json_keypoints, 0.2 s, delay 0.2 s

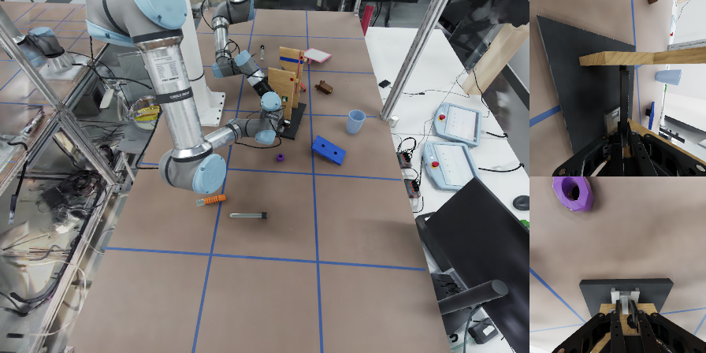R 429 -147 45, 13 48 -87, -97 26 0, 25. L 424 -76 71, 60 -42 -68, 68 -18 71, 11. Camera 414 -1141 1008, -3 58 -82, 100 6 0
{"right": {"points": [413.6, -204.6, 149.2, 450.4, -152.7, 45.0, 407.3, -141.2, 45.1]}, "left": {"points": [351.7, -25.5, 152.3, 434.0, -79.1, 81.7, 413.0, -73.6, 59.8]}}

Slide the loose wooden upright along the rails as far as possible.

{"right": {"points": [413.9, -201.4, 150.5, 450.7, -149.0, 46.6, 407.8, -137.6, 46.6]}, "left": {"points": [351.4, -25.8, 152.4, 429.9, -78.5, 77.8, 416.0, -74.8, 63.3]}}
